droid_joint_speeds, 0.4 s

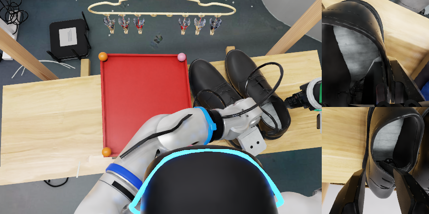R joints -71 -84 78 13 -103 -55 -28, 248 -290 132, 6 18 -98, -36 92 14, 33. L joints -92 -17 -98 47 -9 21 -66, 187 -134 77, -9 -3 -100, -52 85 2, 4. Camera 96 43 794, 22 -1 -98, -3 -100 0

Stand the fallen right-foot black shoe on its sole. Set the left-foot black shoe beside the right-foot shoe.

[0.00, 0.00, 0.00, 0.00, 0.00, 0.00, 0.00, 0.57, 0.00, 0.00, 0.00, 0.01, -0.01, 0.00, 0.00, 1.00]
